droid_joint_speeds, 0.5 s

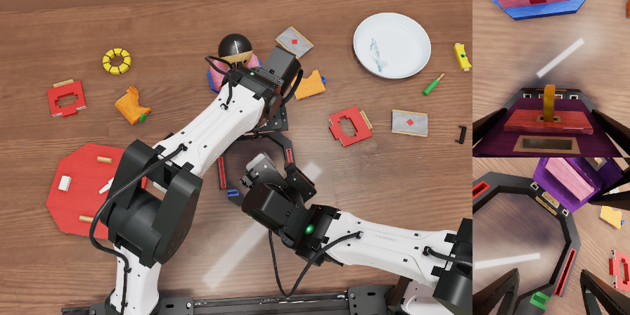R joints 57 89 35 -5 36 5, 262 -32 61, 76 5 -65, 45 -76 47, 59. L joints -37 119 92 -52 -11 -40, 376 12 75, 26 1 -97, 7 -100 1, 80. Camera 30 52 850, 33 0 -94, -6 -100 -2

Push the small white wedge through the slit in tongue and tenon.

[0.00, 0.00, 0.00, 0.00, 0.00, 0.00, 0.36, 0.00, 0.00, -0.02, 0.02, 0.00, 0.00, 0.57]
